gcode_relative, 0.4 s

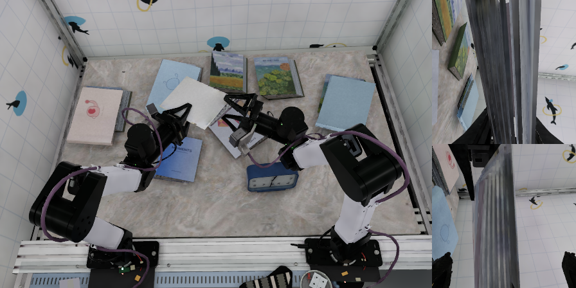R 348 0 209, 43 90 12, -3 -11 99, 91. L 361 112 189, 80 -60 -2, 9 8 99, 25. Camera -172 -7 943, 49 5 -87, 0 -100 -5

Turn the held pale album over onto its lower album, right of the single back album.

T1 G91 G1 X0.4 Y4.1 Z1.3 A-0.2 B-0.5 C0.4 S84.1
T2 G91 G1 X0.0 Y0.0 Z0.0 A0.0 B0.0 C0.0 S0.0
